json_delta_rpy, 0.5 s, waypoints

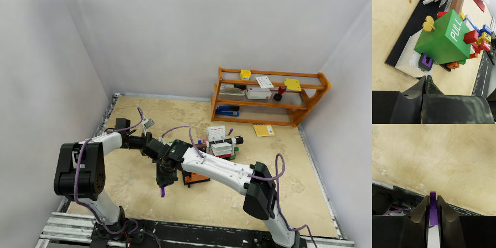R 167 157 104, 12 28 -95, 20 -95 -25, 11. L 310 191 96, 24 -90 -37, -62 -44 65, 0. Camera -83 53 819, 62 4 -79, 8 -100 2

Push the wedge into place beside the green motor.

{"right": {"position": {"x": 35.9, "y": -16.2, "z": 68.7}, "rotation": {"roll": 7.8, "pitch": 29.7, "yaw": -22.2}, "grip": 0.00}, "left": {"position": {"x": 0.0, "y": -0.1, "z": 0.1}, "rotation": {"roll": 0.0, "pitch": -0.1, "yaw": 0.0}}}
